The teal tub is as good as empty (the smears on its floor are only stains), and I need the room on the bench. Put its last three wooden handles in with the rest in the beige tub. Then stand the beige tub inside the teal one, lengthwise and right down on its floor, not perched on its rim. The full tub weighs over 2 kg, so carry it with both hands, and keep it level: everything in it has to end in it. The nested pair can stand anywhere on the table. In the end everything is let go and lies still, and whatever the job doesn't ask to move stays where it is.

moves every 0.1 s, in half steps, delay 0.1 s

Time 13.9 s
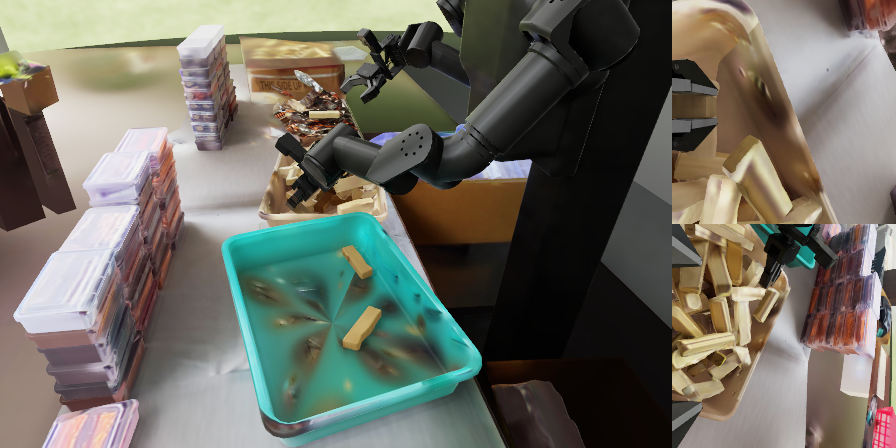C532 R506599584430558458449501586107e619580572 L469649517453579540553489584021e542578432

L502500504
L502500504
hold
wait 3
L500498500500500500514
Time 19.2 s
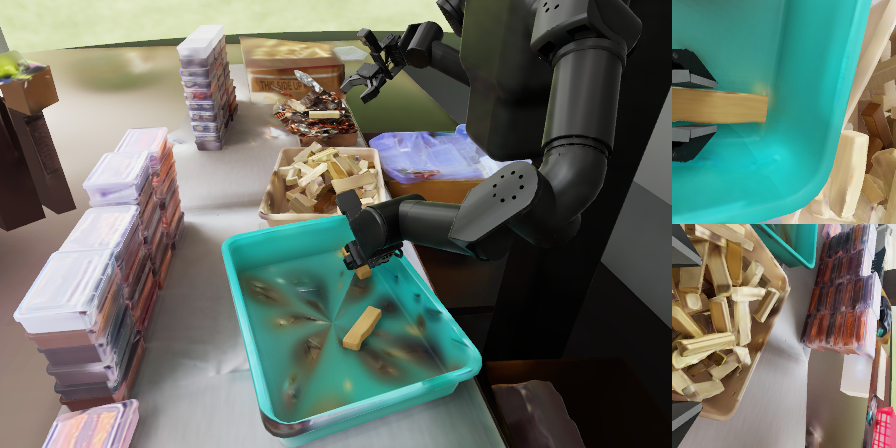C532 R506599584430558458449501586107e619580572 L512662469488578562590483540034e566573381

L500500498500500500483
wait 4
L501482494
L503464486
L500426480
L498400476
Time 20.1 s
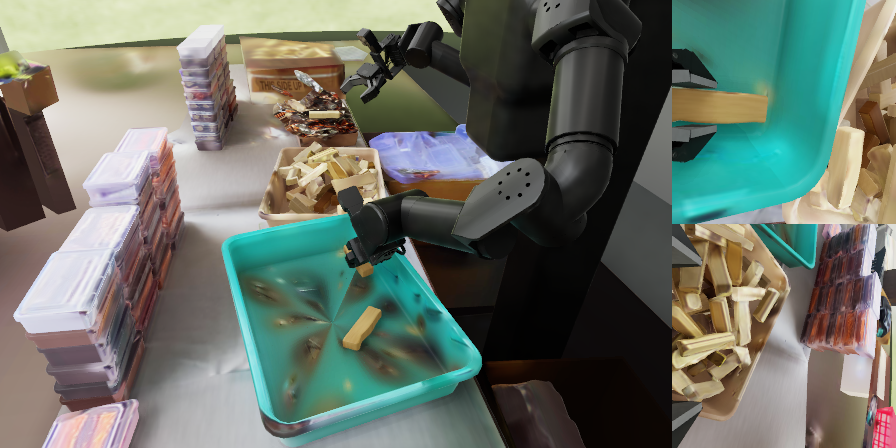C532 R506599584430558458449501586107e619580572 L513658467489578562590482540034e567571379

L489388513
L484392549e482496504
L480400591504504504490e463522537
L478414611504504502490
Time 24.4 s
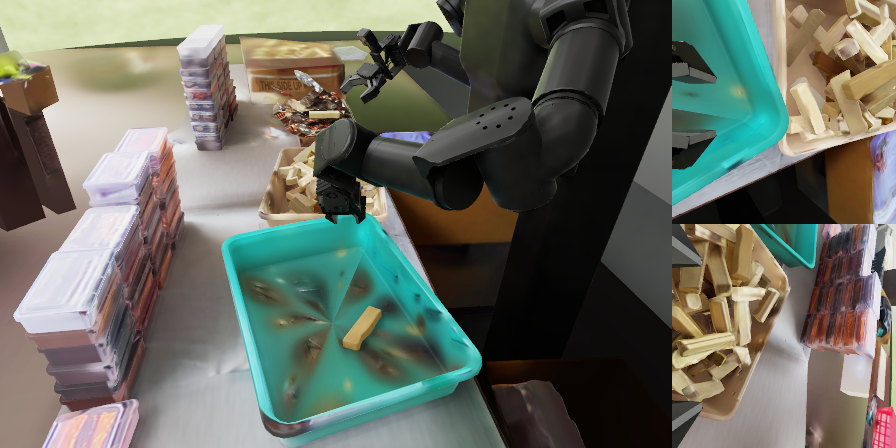C532 R506599584430558458449501586107e619580572 L505629462514581557599493486043e553553375

L506534362496524504500e545498472
L506538364496524504508e538506481
L509542368498524504508
L509544368496524504513
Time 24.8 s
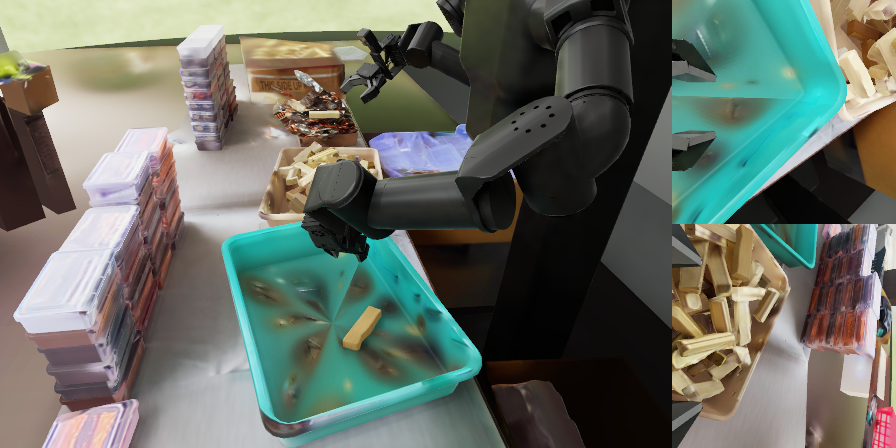C532 R506599584430558458449501586107e619580572 L506636433522583551593498463049e560552369

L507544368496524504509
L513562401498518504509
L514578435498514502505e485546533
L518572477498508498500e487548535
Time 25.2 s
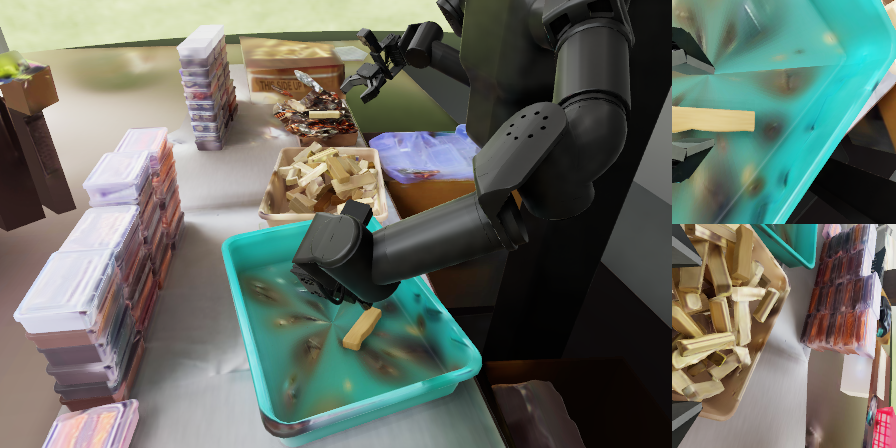C532 R506599584430558458449501586107e619580572 L507645413525585546587501451059e560554371

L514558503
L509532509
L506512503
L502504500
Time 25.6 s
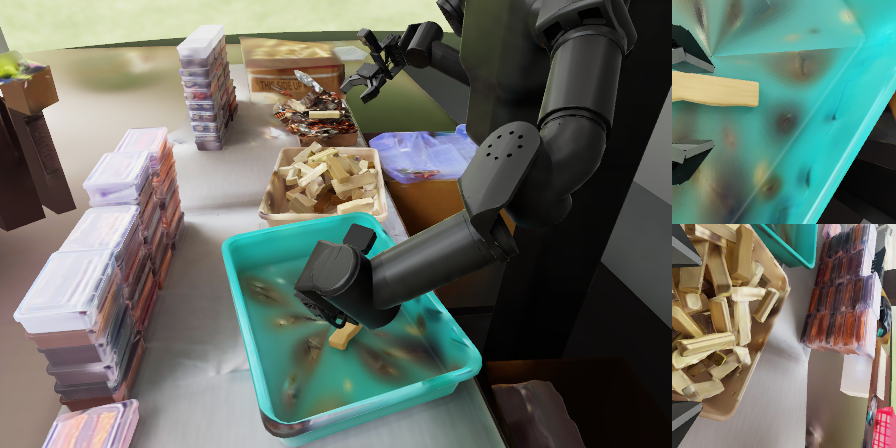C532 R506599584430558458449501586107e619580572 L509654412527585545586500450061e558560376

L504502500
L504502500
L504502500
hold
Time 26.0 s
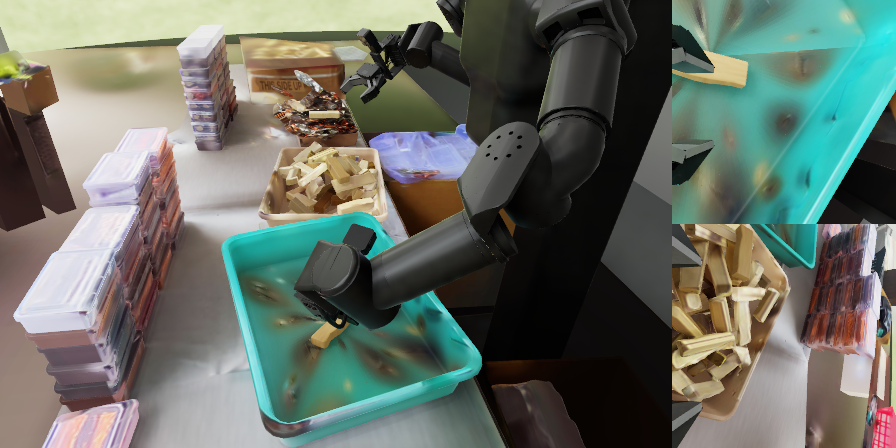C532 R506599584430558458449501586107e619580572 L509654412527585546586500450061e558560376

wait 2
L500492500502490500500
L498486502502480500500
L498470504502462500500
L495458510502448500500
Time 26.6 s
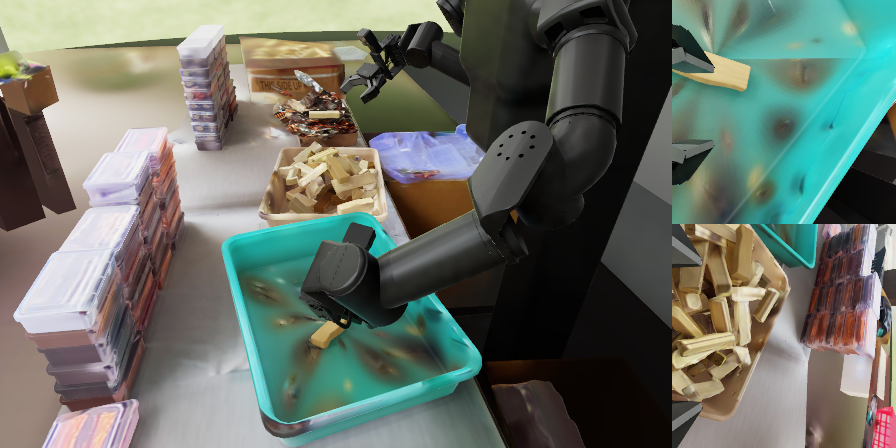C532 R506599584430558458449501586107e619580572 L508651413519584550593500464061e564557371

L499452508502440500500
L501450510502438500500
L503450510504438498500
L501448510504438498500
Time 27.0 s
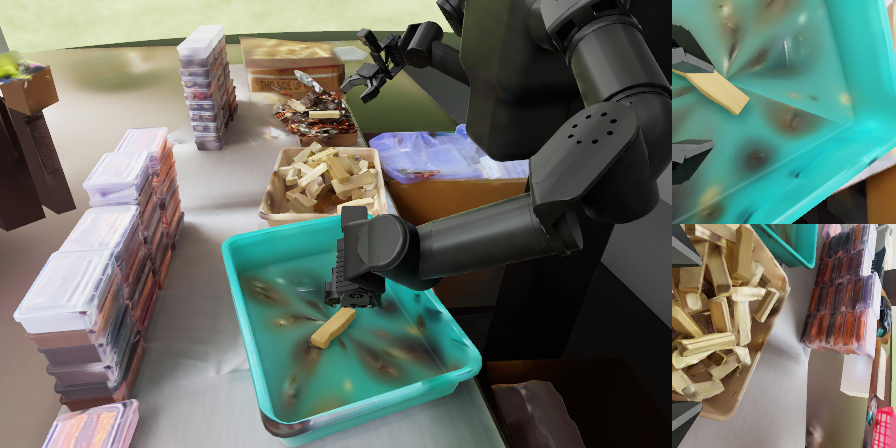C532 R506599584430558458449501586107e619580572 L506643414497584555600501504061e575550363

L501456510502436500500
L501460512502436500500e548472484
L503474512502438500500e537484491
L503484512502438500500
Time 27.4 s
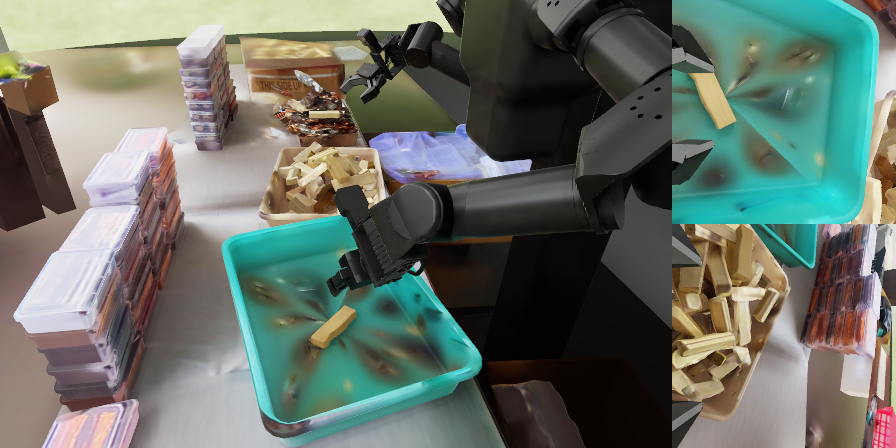C532 R506599584430558458449501586107e619580572 L504634416467582546583502556061e585543358

L505494512502438498500
L499496512504438500500
L499500514504438502500
L501502516502438500500
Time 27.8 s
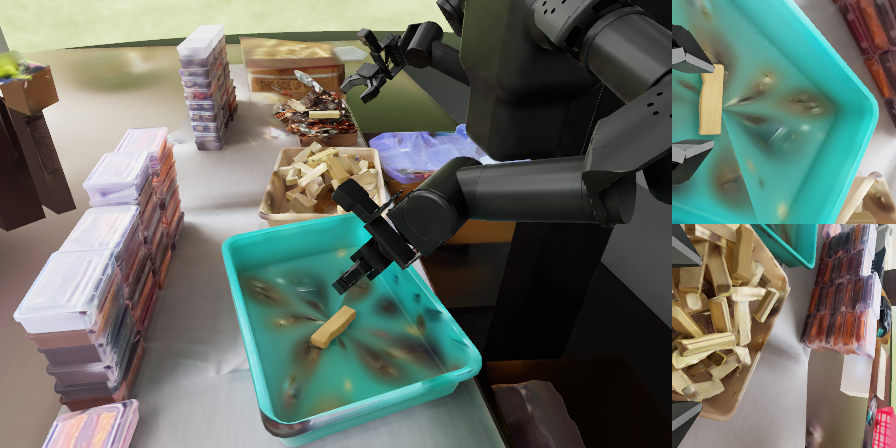C532 R506599584430558458449501586107e619580572 L503633416448581526548502588061e588544358

L502506522504438500500
L498508522504438502500
L502516522504438500500
L502520524506438501500e501588540
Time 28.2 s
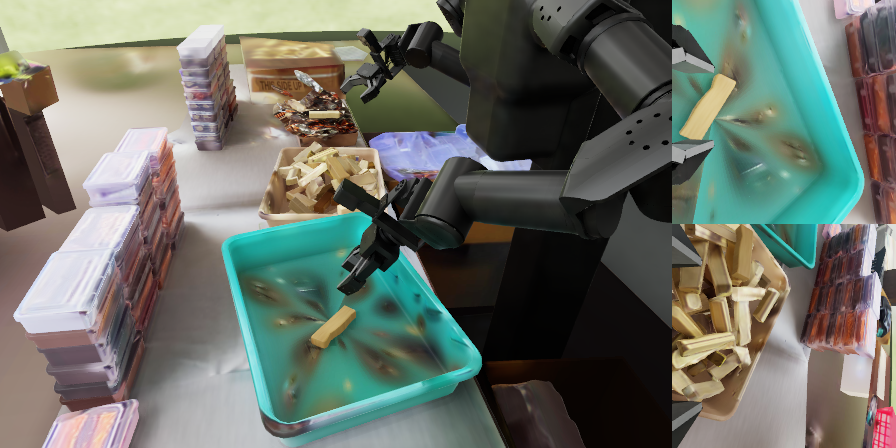C532 R506599584430558458449501586107e619580572 L502634417441580502507503600061e587551361

L502528526506436503500e503602554
L504538522504434500500
L504540524504436500500
L498534524504436502500
